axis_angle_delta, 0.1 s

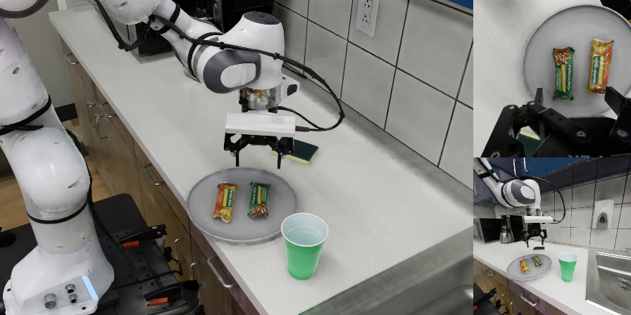R 429 -11 127, 0 0 -100, -84 55 0, 88. Camera -30 -799 818, 37 72 -59, 89 -46 -1

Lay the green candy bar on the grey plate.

position: 0.3 -0.1 0.1; rotation: 0.08 0.90 -0.42 0.3; gripper: 8.8
